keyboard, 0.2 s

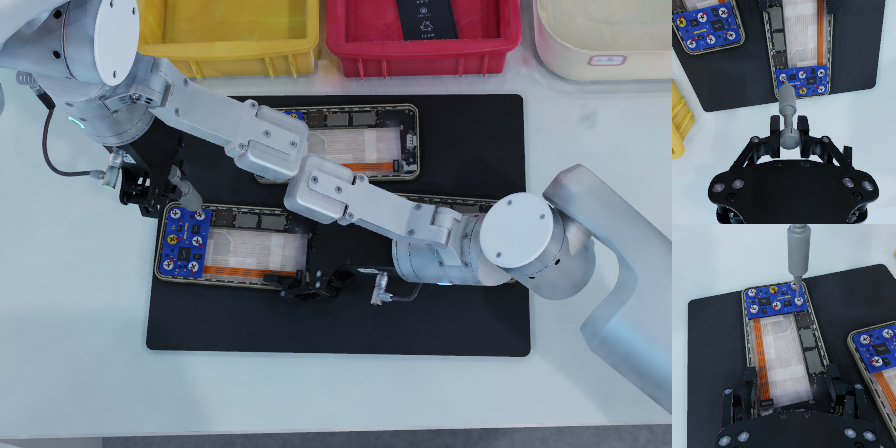R -112 837 263, -82 54 20, 24 -1 97, 63. L -200 730 292, 3 100 2, -21 2 -98, 15. Camera 861, -8 94 32, 100 8 0

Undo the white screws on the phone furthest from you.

R> x1 L> a1 r1 s3 e21 x15
